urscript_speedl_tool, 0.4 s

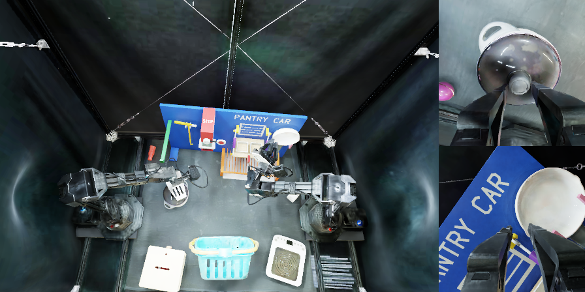R 274 947 492, 50 -15 85, 59 78 -21, 18. L -151 1150 335, 0 100 -1, 46 0 -89, 26. Camera 1244, 4 89 45, 100 -5 0

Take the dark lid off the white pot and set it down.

speedl(in_tool([0.006, 0.050, -0.012, -0.19, -0.31, -0.05]), a=5) # right
rq_move(141) # right
speedl(in_tool([0.020, 0.023, -0.086, 0.01, -0.02, 0.06]), a=5) # left
rq_move(255) # left
